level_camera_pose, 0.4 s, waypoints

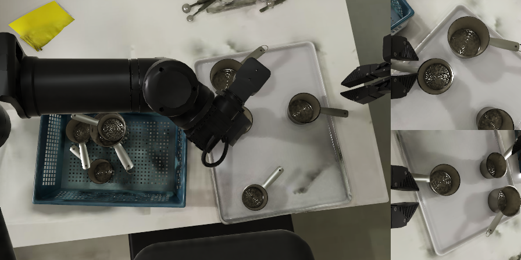R 311 764 240, -45 89 3, 16 4 99, 19. L 30 768 163, 1 99 17, 76 10 -64, 20. Camera 862, -4 98 19, 100 4 0
R578691310455589503516504599019 L507692291501599517576510436020

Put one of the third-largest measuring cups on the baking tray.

R578691310455589503516504599020 L489689292496599514555514418026
